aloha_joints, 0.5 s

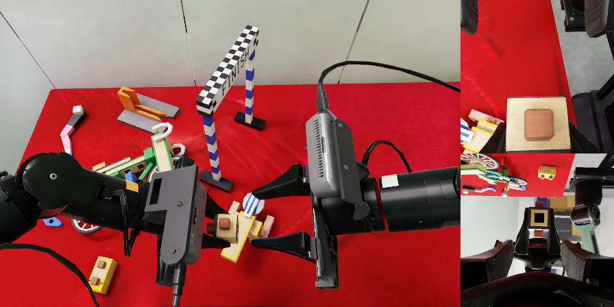R joints 34 62 -45 63 51 -87, 154 -32 313, 8 88 -47, -100 6 -4, 56. L joints -34 73 -49 -54 53 86, 156 25 260, -4 -73 -68, -100 7 -2, 31. Camera 13 -3 693, 52 3 -85, -1 -100 -4
[-0.599, 1.269, -0.860, -0.949, 0.928, 1.506, 0.31, 0.585, 1.084, -0.794, 1.096, 0.894, -1.514, 0.56]

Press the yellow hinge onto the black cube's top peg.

[-0.597, 1.254, -0.875, -0.982, 0.921, 1.526, 0.00, 0.588, 1.086, -0.792, 1.099, 0.882, -1.524, 0.55]
